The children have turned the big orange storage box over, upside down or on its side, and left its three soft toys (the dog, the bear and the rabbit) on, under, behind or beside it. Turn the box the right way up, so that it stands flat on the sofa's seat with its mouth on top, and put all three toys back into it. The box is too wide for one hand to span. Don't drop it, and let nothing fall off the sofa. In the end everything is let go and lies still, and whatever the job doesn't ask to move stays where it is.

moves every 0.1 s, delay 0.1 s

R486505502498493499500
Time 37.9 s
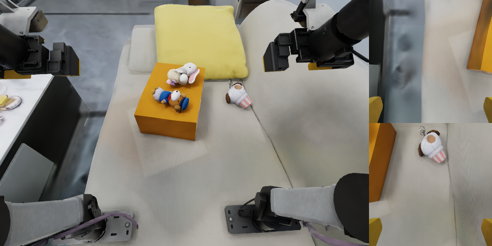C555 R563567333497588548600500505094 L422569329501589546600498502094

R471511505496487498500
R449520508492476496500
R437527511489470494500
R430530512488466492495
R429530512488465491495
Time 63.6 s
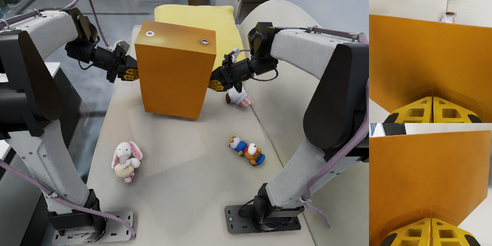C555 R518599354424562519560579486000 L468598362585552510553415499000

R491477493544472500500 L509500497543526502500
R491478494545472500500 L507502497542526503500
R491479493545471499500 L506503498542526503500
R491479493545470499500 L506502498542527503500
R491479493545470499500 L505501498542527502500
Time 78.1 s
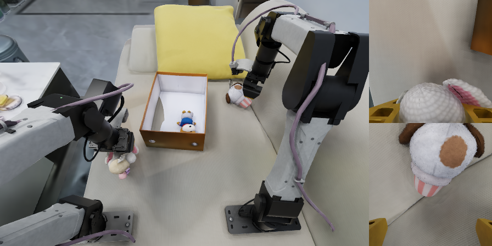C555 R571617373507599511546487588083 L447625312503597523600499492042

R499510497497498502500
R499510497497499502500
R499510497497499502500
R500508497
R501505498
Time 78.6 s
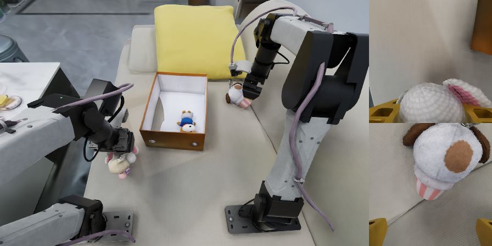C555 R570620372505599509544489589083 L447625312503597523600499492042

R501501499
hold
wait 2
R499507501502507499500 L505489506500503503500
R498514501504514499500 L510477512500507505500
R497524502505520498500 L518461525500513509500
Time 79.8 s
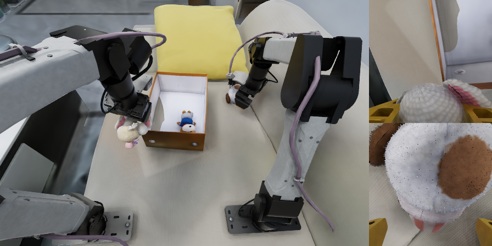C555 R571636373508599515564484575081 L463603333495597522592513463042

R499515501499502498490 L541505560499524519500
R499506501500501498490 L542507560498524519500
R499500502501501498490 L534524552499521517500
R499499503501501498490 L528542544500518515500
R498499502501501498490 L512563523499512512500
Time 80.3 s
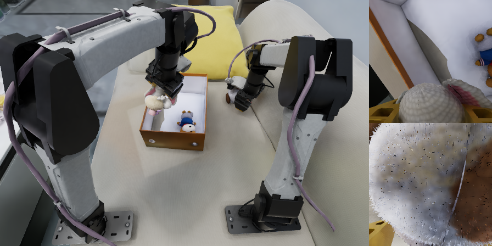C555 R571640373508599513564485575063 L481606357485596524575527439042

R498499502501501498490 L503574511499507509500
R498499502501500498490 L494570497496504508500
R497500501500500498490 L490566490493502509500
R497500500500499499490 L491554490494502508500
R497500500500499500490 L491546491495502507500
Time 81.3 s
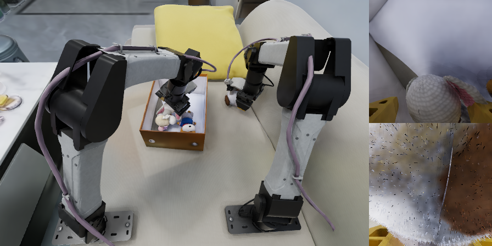C555 R570637369511599505564489576043 L484629362484595528571530436064

R500461514510500500495 L492493491496501506500
R500470511509500500505 L492466494497501505500
R501476509507500500500 L496439503
R501477508506500500500 L480431512506492494509
R501476508506500500500 L461434514509483488509
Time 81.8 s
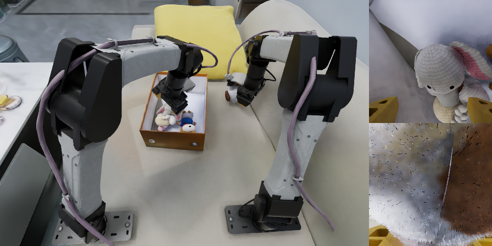C555 R570633370511599508564486575043 L480621358478596520569529433066

R501478508506500500500 L440443513509474483513
R501484506505500500500 L430450512508470481509
R501493502 L431455509509470480511
L434460506509471480507
R501503500 L437461505509472480508
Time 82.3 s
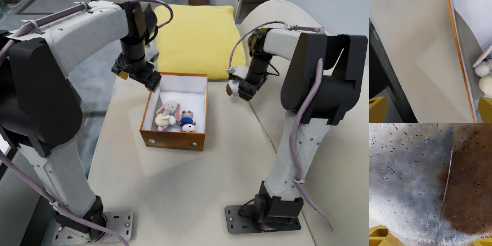C555 R570627373511598514564482574043 L451601362489596524593519468087

R501503500 L438460505510473481505
R500503500 L450464506510477483505
R500503500 L460467505510482485500
R500503500 L481476502507490489500
R500503500 L495482500505495493500
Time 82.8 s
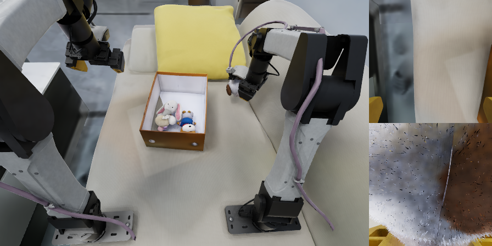C555 R570627373511598514564482574043 L429592364497595530600503500094

R500503500 L503487499504498496500
R500503500 L503488500504499497500
R500503500 L502488499503499498500
R500502500 L502488499503499498500
R500502500 L502489500503499498500
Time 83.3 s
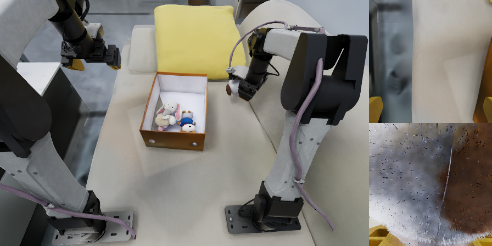C555 R570627373511598514564482574043 L430592364499595531600500501094

R500502500 L501492500503500499500
R500502500 L500496500
R500502500
R500502500 L499502501
R500502500 L499502500
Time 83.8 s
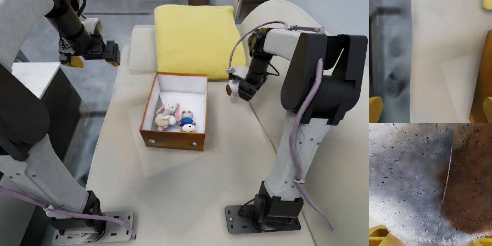C555 R570627373511598514564482575043 L430589364501594534600499501094

R500502500 L499502500
L499502500
L499502500
L499502500
L499502500
L499502500
L499502500
R494487500499497498500 L499502500
R489473500498494495500 L499502500
R480452501498488489500 L500502500
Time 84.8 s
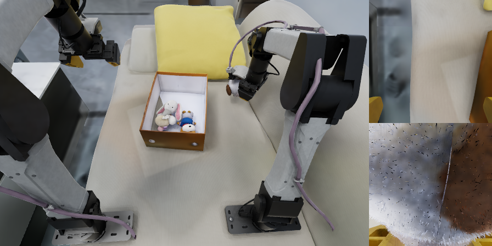C555 R569625372511599512564483575043 L430589364501594534600499501094

R473438503499483485500 L500502500
R464436504499480481500 L500502500
R459441504499479479500 L500502500
R448462504501478477500 L500502500
R440479505503478477500 L500502500
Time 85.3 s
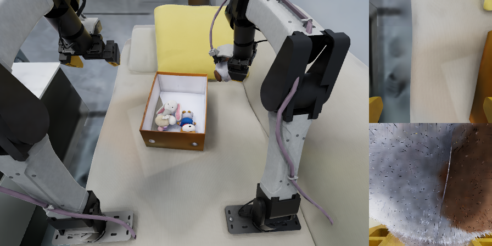C555 R553600373524596513540478589043 L430589364500594534600499501094

R435496502503478481500 L500502500
R434506502502479486500 L500502500
R444524501497483494500 L500502499
R452539500491486500500 L500502500
R473556499489492501500 L500502499
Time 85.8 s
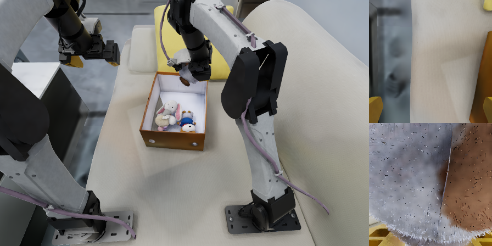C555 R520603375531592522505475597043 L430589364500594534600499501094

R489565499490497500500 L500502499
R500560494492499498500 L500502499
R504552491493500497500
R505540491495500497500
R506531492496500498500
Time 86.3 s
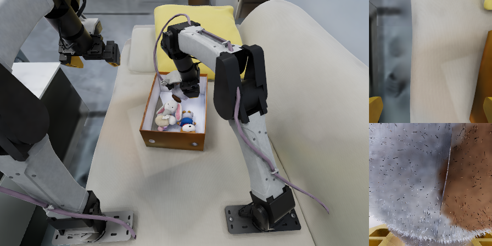C555 R516625377529594517504481598043 L430589364501594534600499501094

R506520493497500498516
R506511493497500498516
R506506494498500498510
R505505494498500498500
R506491494498500498500
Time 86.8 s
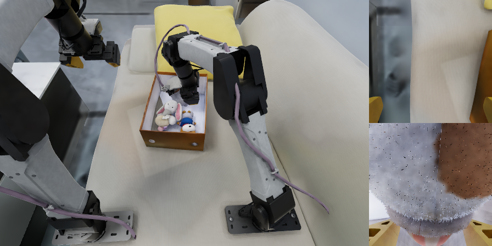C555 R516629376529594516504482598059 L430589364501594533600499501094

R506476494498500498500
R507452497
R507433504503500501500
R512443505508512507507
R518463505510524512507
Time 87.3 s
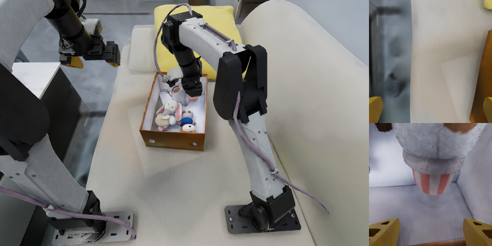C555 R518611374529595516504483598063 L430589364501594533600499501094

R527475498509533515510
R531469495512538518507
R532462493515540519510
R532461491515541520507
R532465490513541520508
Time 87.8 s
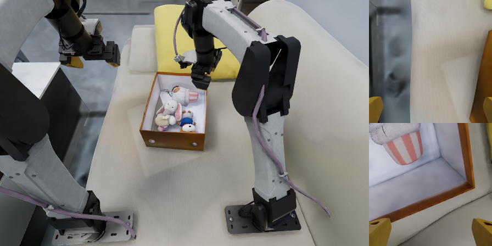C555 R528605373519597518545476586077 L430589364501594533600499501094

R531470490511541521505
R531472490510541521507
R531471490510541522505
R530470489510540522506
R530470489510540522500
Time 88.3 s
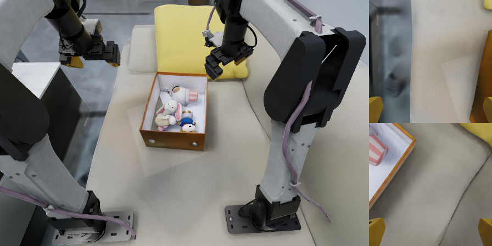C555 R542595370505596527588483544090 L430589364501594533600499501094

R525473490509535520500
R521477491507531518500
R512485492504520512500
R505491493502512508500
R501494495502506504500
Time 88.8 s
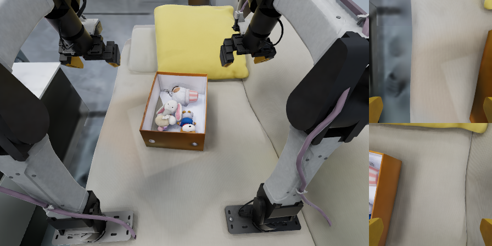C555 R548589368499594534599498511091 L430589364501594533600499501094

R502495495502504502500
R503494495502503501500
R503493494502502501500
R503492495
R502495497
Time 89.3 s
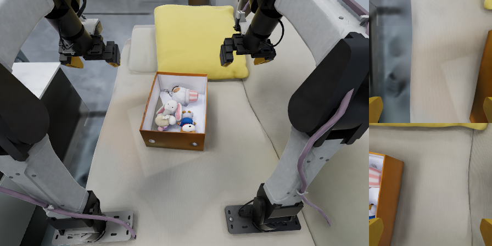C555 R548589367498594535600499508091 L430589364501594533600499501094

R502499499
R501502500
R501503501
R500502501
hold
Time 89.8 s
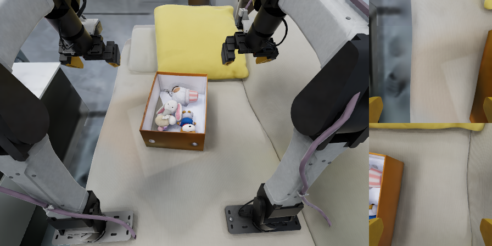C555 R548587367498593536600499507091 L430589364501594533600499501094

hold
hold
hold
hold
hold
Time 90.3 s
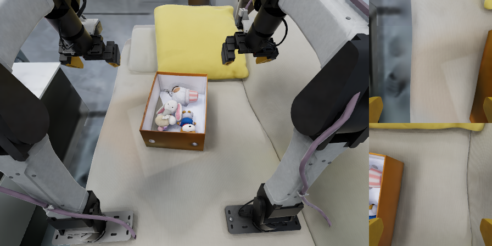C555 R548587367498593536600499507091 L430589364501594533600499501094

hold
hold
hold
hold
hold
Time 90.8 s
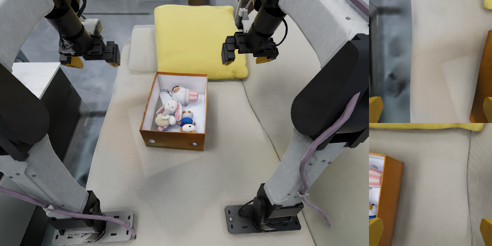C555 R548587367498593536600499507091 L430589364501594533600499501094

done
